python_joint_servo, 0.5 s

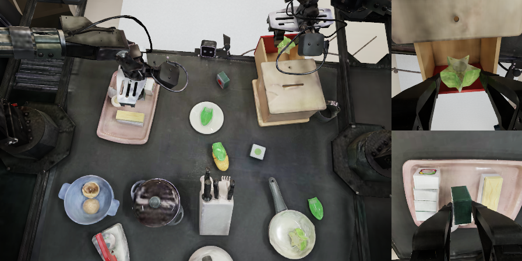R joints 24 -3 30 0 63 26, -126 -183 86, 0 0 -100, 100 -4 0, 21. L joints -47 9 10 1 73 -148, -284 208 124, 2 0 -100, 16 -99 0, 48. Camera 168 -21 748, -29 0 -96, -6 100 2
right.servo_j([0.418, -0.045, 0.522, -0.004, 1.096, 0.446])
right.gripper.move(0.021)
left.servo_j([-0.817, 0.150, 0.182, 0.014, 1.276, -2.574])
left.gripper.move(0.048)

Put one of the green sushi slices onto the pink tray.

right.servo_j([0.401, 0.060, 0.563, -0.005, 0.952, 0.485])
right.gripper.move(0.000)
left.servo_j([-0.835, 0.233, 0.232, 0.016, 1.146, -2.592])
left.gripper.move(0.025)
